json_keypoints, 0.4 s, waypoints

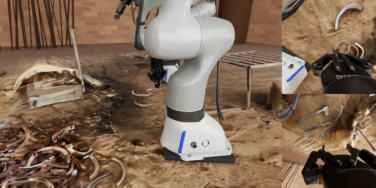R 354 -431 406, 50 1 -86, -2 100 0, 88. L 73 -137 38, -3 0 -100, 73 68 -2, 10. Camera 98 936 383, 6 -94 -35, -100 -6 0
{"right": {"points": [293.3, -432.4, 509.8, 355.2, -485.1, 406.5, 352.6, -377.5, 406.1]}, "left": {"points": [76.4, -137.2, 158.0, 83.8, -126.4, 37.8, 61.5, -147.0, 38.4]}}

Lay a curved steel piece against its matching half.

{"left": {"points": [77.3, -138.0, 149.7, 81.8, -130.6, 29.6, 66.8, -144.4, 29.9]}}
